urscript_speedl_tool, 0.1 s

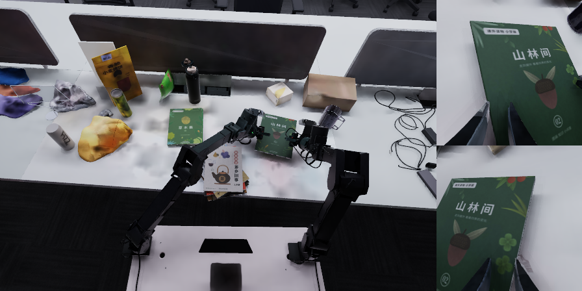R 359 936 642, -22 66 71, 95 32 0, 27. L 208 937 683, 60 64 48, 78 -36 -51, 23. Camera 978, 1 84 54, 100 -1 0

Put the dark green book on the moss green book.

speedl(in_tool([0.035, -0.081, 0.028, 0.15, -0.03, -0.05]), a=5) # right
rq_move(179) # right
speedl(in_tool([0.038, 0.011, -0.028, -0.12, 0.01, 0.00]), a=5) # left
rq_move(192) # left
